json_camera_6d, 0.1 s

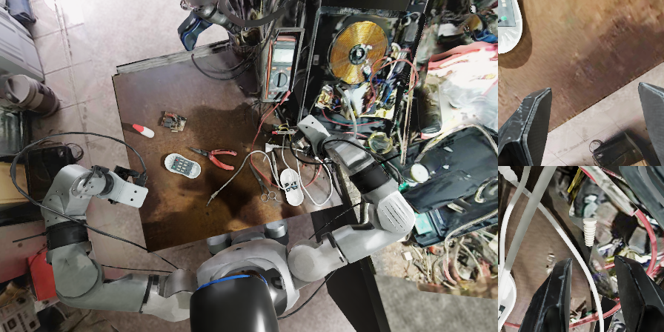R 181 -59 656, -15 -11 98, 78 -62 5, 26. L -313 57 598, 15 16 98, -37 93 -9, 54. Camera 705, 1 -8 -100
{"right": {"position": [0.181, -0.059, 0.656], "rotation": [-0.607, -0.773, -0.184, 0.780, -0.624, 0.051], "gripper": 0.026}, "left": {"position": [-0.313, 0.057, 0.598], "rotation": [0.919, 0.344, -0.195, -0.366, 0.926, -0.094], "gripper": 0.054}}

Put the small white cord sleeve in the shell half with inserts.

{"right": {"position": [0.177, -0.062, 0.666], "rotation": [-0.610, -0.769, -0.191, 0.775, -0.629, 0.058], "gripper": 0.026}, "left": {"position": [-0.313, 0.057, 0.598], "rotation": [0.919, 0.343, -0.194, -0.366, 0.926, -0.092], "gripper": 0.054}}
